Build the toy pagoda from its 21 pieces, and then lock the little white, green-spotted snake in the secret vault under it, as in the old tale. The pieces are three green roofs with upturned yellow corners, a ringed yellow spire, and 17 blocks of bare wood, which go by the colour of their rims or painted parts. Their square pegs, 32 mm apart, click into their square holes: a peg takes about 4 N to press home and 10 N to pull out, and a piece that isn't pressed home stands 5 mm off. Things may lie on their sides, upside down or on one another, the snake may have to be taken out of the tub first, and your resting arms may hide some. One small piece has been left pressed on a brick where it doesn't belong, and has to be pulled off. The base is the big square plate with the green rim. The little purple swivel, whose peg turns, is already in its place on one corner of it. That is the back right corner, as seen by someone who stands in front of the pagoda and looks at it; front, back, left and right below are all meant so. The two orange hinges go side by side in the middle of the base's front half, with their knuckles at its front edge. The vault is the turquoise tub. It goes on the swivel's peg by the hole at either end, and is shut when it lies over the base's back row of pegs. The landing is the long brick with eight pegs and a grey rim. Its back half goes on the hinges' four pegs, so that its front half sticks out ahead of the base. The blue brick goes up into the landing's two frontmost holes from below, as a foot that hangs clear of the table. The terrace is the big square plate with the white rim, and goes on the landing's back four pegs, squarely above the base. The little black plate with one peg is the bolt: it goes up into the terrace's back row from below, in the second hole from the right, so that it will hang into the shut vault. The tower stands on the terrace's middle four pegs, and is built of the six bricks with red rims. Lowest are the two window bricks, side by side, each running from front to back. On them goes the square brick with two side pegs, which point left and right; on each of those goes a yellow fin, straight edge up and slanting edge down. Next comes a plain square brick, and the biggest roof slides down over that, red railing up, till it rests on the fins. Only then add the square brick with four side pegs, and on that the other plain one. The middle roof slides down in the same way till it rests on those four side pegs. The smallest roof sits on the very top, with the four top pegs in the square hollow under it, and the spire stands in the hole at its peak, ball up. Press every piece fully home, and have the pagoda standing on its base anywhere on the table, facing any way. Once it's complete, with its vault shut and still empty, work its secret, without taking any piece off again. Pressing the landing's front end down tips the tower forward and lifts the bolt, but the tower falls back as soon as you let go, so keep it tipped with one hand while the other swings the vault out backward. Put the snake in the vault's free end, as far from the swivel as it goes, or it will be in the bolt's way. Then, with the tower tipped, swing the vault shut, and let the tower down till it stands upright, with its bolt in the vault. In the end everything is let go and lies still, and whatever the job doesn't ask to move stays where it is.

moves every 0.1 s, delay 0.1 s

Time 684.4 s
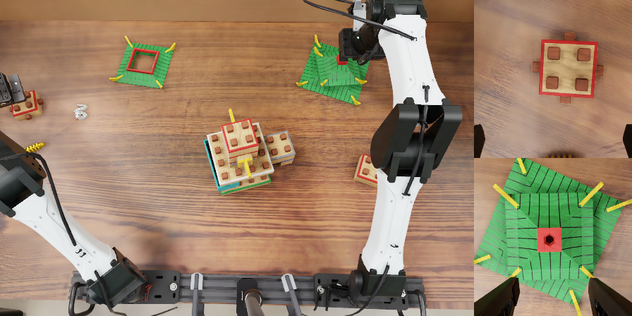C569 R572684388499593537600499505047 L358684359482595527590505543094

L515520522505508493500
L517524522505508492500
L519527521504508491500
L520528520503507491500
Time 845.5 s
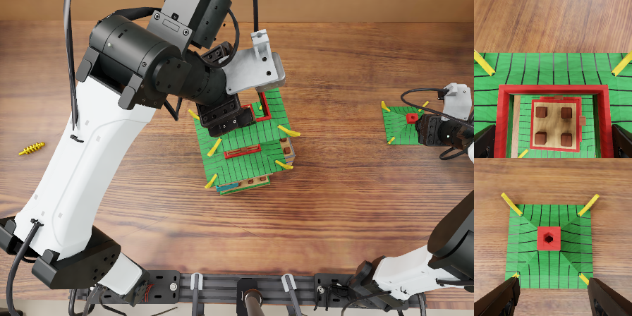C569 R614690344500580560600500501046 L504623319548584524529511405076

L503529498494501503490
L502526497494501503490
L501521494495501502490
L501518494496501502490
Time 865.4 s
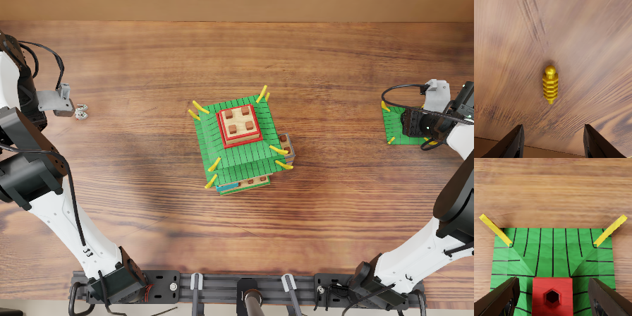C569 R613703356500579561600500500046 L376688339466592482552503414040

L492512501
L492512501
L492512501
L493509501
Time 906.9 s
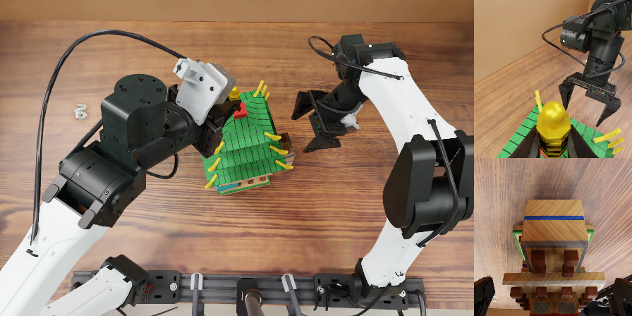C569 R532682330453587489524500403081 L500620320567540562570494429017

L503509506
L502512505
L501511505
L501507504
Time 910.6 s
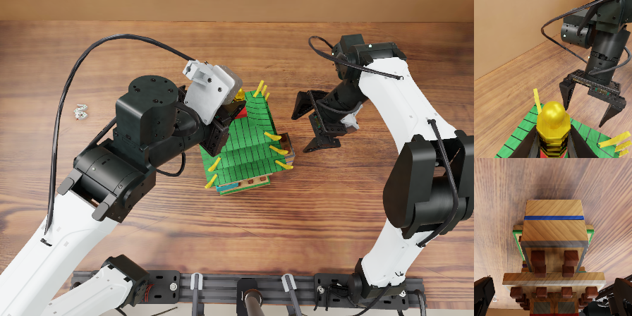C569 R532682330453587489524500403081 L502625322567541562570494429017

L499507499
L499509498
L499510498
L499506498
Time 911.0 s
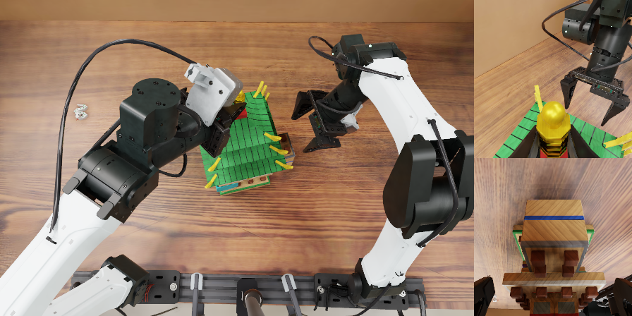C569 R532682330453587489524500403081 L502628322567541562570494429017

L499504497
L499504497
L499504497
L499504497
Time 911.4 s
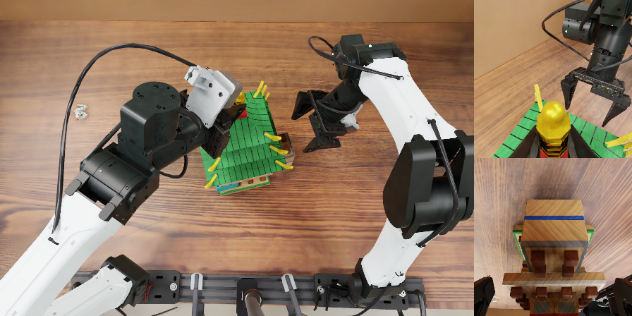C569 R532682330453587489524500403081 L502628322567540563570494429017

L499504497
L499504497
L499504498
L499504498
L499504498
L499504498
L499504498
L499504498
L499504498
L499504498
L499504498
L499504499
L500503499499501500518
L500503499499501500518
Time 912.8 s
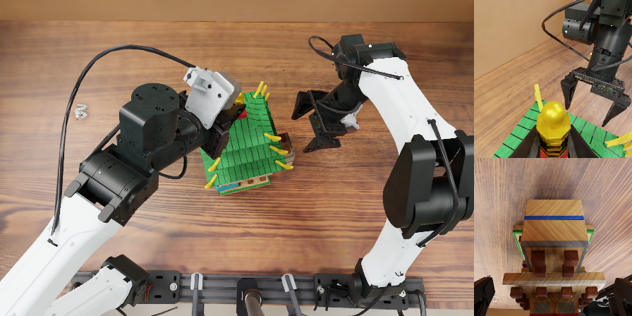C569 R532682330453587489524500403081 L502628322567540563570494429019

L500503499499501500514
L501494500
L502492500
L502492500
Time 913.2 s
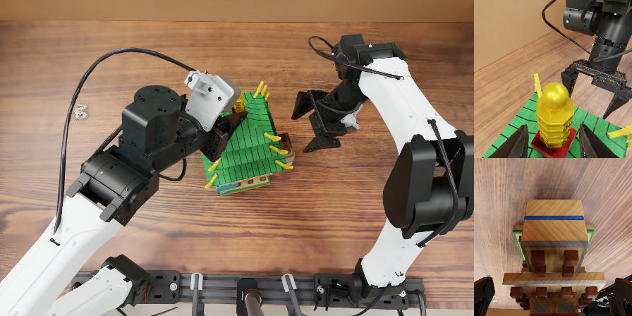C569 R532682330453587489524500403081 L501631322566542562570494429034

L498485496504501498500
L495478492506500497500
L486473483506500497500
L479472476505500497500
L476475479497498496500
L479478484491496495500
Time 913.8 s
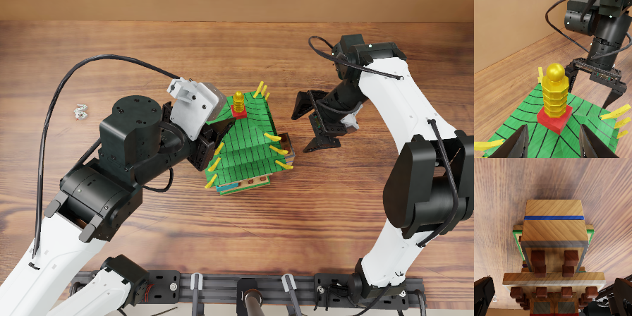C569 R532682330453587489524500403081 L495628316565542563572493431034

L485477491486493492500
L489471495486491489500
L490473496485489488500
L489476496484488489500
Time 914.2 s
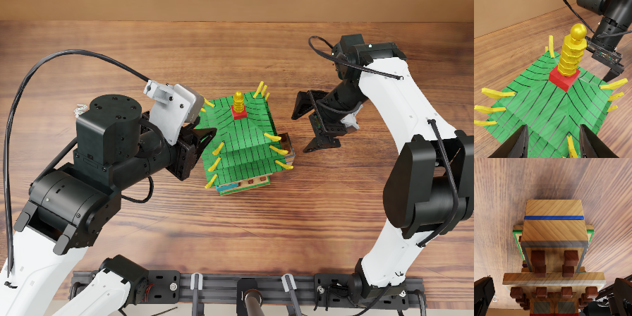C569 R532682330453587489524500403081 L487628312560555559578480440034

L489477495484487489500
L489476495485487488500
L489476494486486488466
L490477493485486489466
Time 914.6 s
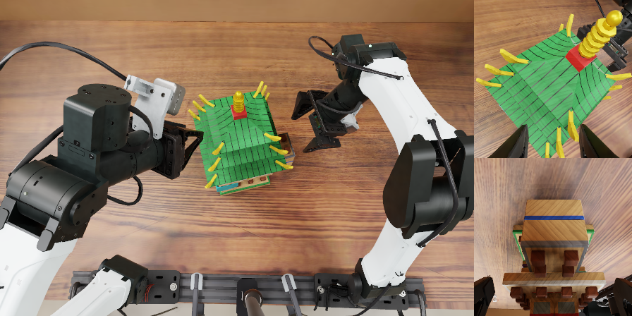C569 R532682330453587489524500403081 L482628309554566553584464459022

L490478492485485489489
L490479492486484489500
L492495493487485490500
L493509496488485491500
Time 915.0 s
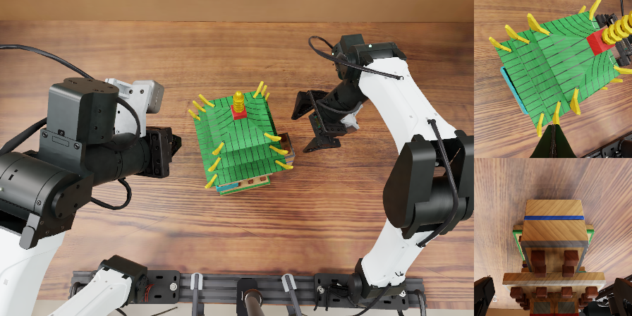C569 R532682330453587489524500403081 L477627306549574546587454482000

L497509498492489493500
L499519498494492494500
L499525500496494495500
L499533501496495496500
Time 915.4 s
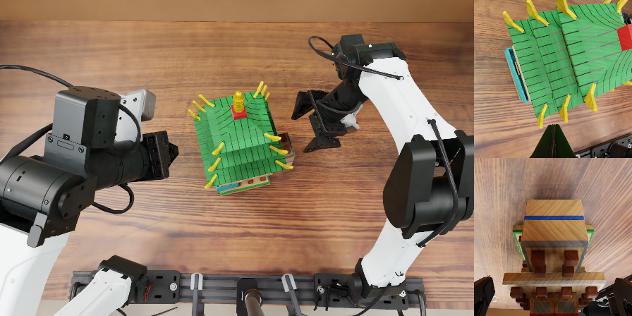C569 R532682330453587489524500403081 L475634305547577543586449498000

L500522502498497496500
L501522500498497496500
L501524500500497496500
L500531498498496496500
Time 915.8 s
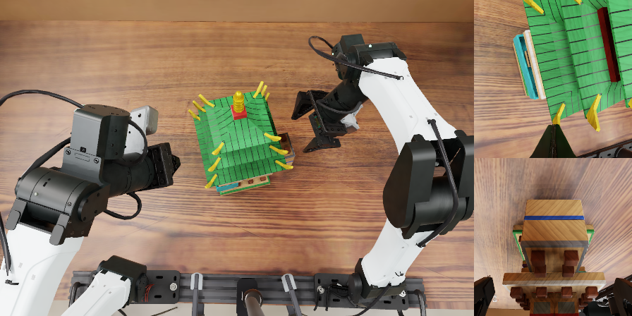C569 R532682330453587489524500403081 L474646305546579541585448504000

L500521499499497497500
L500521499499497497500
L500524499499497497500
L499532496498496497500
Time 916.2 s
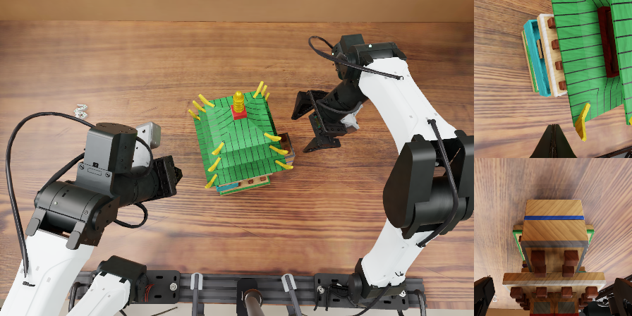C569 R532681330453587489524500403081 L473658303545580539585448508000

L500522498499497497500
L501520498499497497500
L502519500500497496500
L502522498499497497500
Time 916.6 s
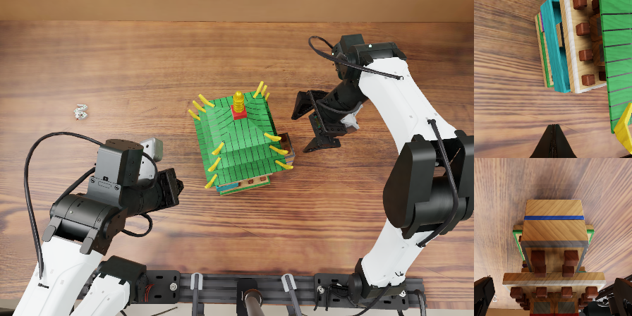C569 R532681330453587489524500403081 L472669301545581538584448513000

L502518499499497497500
L503508501500498497500
L508500504501498498500
L513495507502499498500
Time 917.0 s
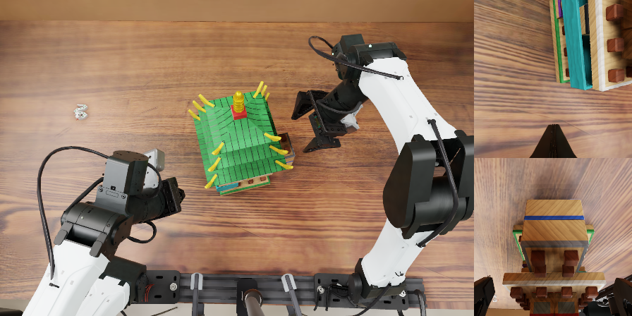C569 R532681330453587489524500403081 L472677299544582536583447517000

L513494507502499498500
L510495507502498499500
L509496507502498500500
L509497507
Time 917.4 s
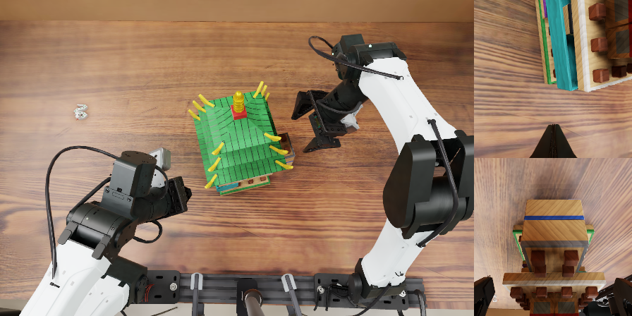C569 R532681330453587489524500403081 L475676300547580537582445515000

L509497508
L507497508501497500500
L505496507501497500500
L503495506502498500500
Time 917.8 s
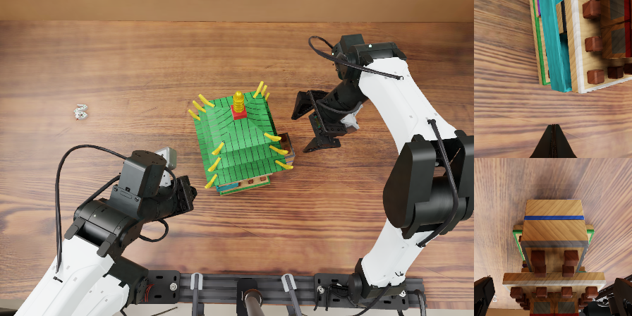C569 R532681330453587489524500403081 L478677300547580537582445515000

L502495506
L502494506
L502494506
L502494506
L502494506
L502494506
L502494506
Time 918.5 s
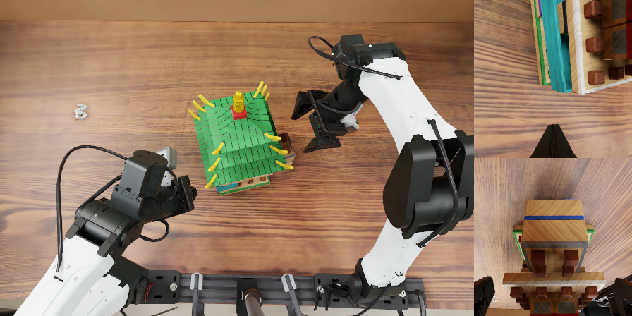C569 R532681330453587489524500403081 L478677300546580537582445516000

L502495505
L502495504
L502495503
L501495503
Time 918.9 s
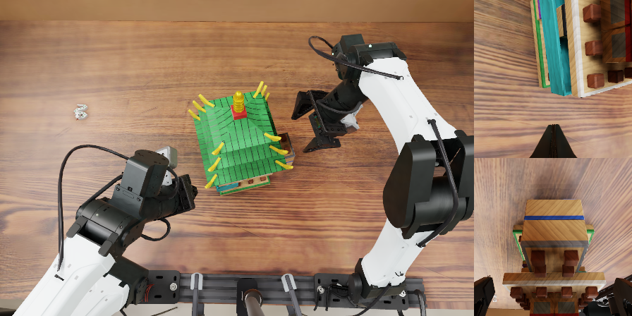C569 R532681330453587489524500403081 L478677301546580538582446516000

L501495503
L501495503
L501495503
L501495503
L501495503
L501495503
L501495502
L501495503
L501495503
L501495502
L501495502
L501495502
R495509498 L501495502
R490517496 L501495502
R486524491499500500500 L501495502
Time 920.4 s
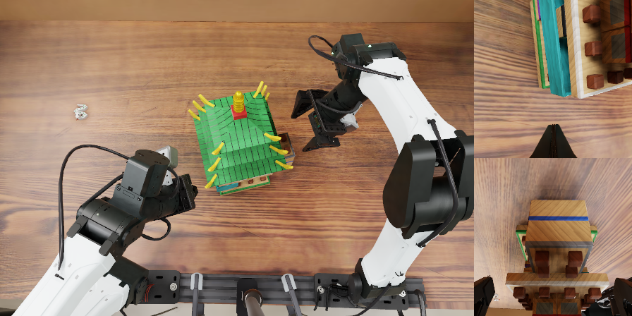C569 R531682331452587491524503403081 L478677301546580538582446516000

R486524488498501500500 L501495502
R489521489 L501495502
R494512490 L501496502
R495509491 L501497501
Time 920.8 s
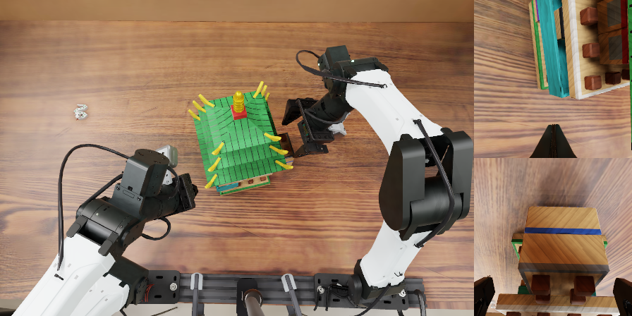C569 R527690330453588491524503403081 L478676301546580539582445516000

R494509493
R493510493
R494511492
R496509493
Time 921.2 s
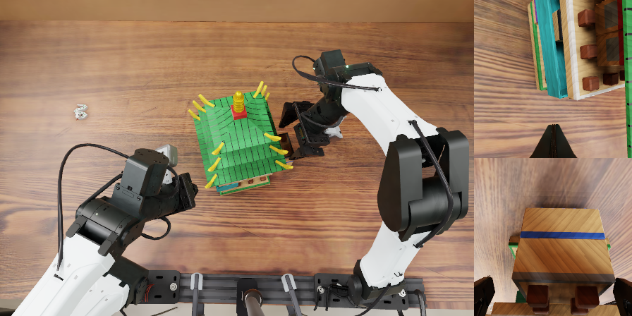C569 R525692330452588492524504403081 L478676301546580539582445516000

R496510492
R496511493
R495512492
R497510492497500500500
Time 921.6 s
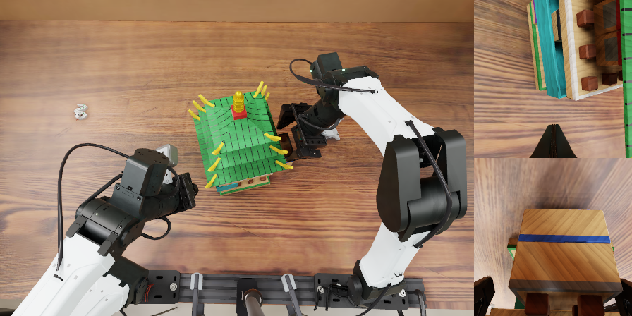C569 R524694330452588492523504403081 L478676301546580539582445516000

R498508492497500500500
R499507493497500500500
R499507493497500500500
R499507494
R499507493
R499507493
R499507493
R499507493
R499507493
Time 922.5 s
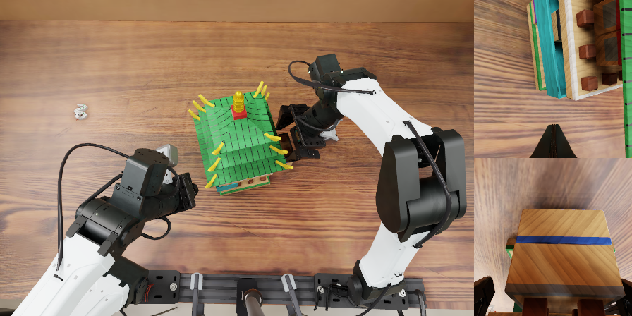C569 R524694329452588492523504403081 L478676301546580539582445516000

R499505495
R499504497
R500503499
R500503499
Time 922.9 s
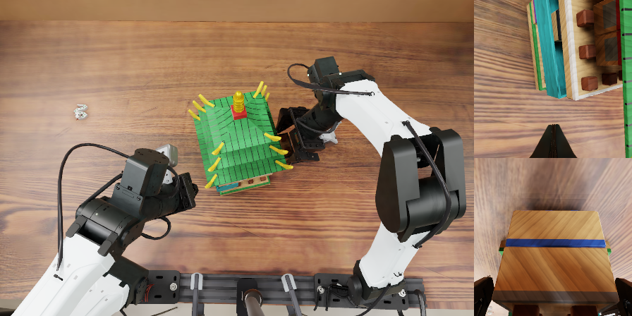C569 R523695328452587491523503403081 L478676301546580539582445516000

R500503499
R500503499
R500503499
R500503499
R500502499
R500503499
R500502499
R500502499
R500502499
R500502499
R500503499
R500503499499500500460
R500502499499500500460
R500502499499500500460
R500502500499500500460
